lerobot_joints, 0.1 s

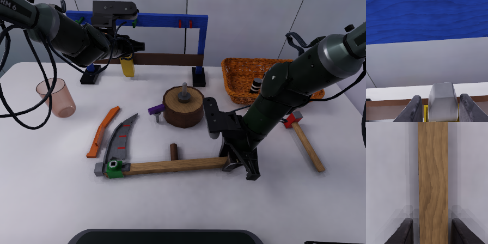R joints 25 108 -41 32 30 -99, 222 -134 21, -7 26 -96, 99 10 -5, 29. L joints -21 120 -70 -50 -26 37, 538 155 137, 88 -3 -47, -2 -100 2, 30. Camera -19 -18 439, 65 -3 -76, 0 -100 3
{"right_j1.pos": 24.7, "right_j2.pos": 108.1, "right_j3.pos": -41.5, "right_j4.pos": 32.0, "right_j5.pos": 29.7, "right_j6.pos": -98.9, "right_grip.pos": 29, "left_j1.pos": -21.0, "left_j2.pos": 119.8, "left_j3.pos": -70.0, "left_j4.pos": -49.7, "left_j5.pos": -26.1, "left_j6.pos": 36.8, "left_grip.pos": 30}

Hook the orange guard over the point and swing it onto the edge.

{"right_j1.pos": 24.7, "right_j2.pos": 108.1, "right_j3.pos": -41.5, "right_j4.pos": 32.0, "right_j5.pos": 29.7, "right_j6.pos": -98.9, "right_grip.pos": 28, "left_j1.pos": -21.0, "left_j2.pos": 119.6, "left_j3.pos": -70.1, "left_j4.pos": -48.6, "left_j5.pos": -27.4, "left_j6.pos": 35.3, "left_grip.pos": 30}
